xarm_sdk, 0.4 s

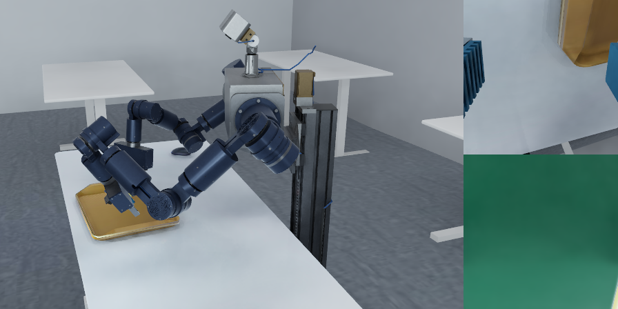R 511 -164 91, 8 9 -99, -81 58 -2, 56. L 464 183 167, -35 -45 -82, 35 -88 33, 47. Base. Head 0 52. Camera 253 1642 870, -7 -94 -34, -100 7 0
right.set_servo_cartesian([511.1, -163.9, 90.6, -179.1, 6.9, -125.4])
right.set_gripper_position(520)
left.set_servo_cartesian([463.7, 183.3, 166.7, 158.0, 27.4, 11.0])
left.set_gripper_position(439)
base.move(0.0, 0.0, 0.0)
head.move(0.0, 52.1)

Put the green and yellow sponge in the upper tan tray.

right.set_servo_cartesian([512.2, -162.4, 78.4, -178.9, 6.9, -125.4])
right.set_gripper_position(482)
left.set_servo_cartesian([463.5, 183.2, 166.6, 157.9, 27.4, 11.0])
left.set_gripper_position(436)
base.move(-0.1, 0.0, 0.0)
head.move(0.0, 51.9)
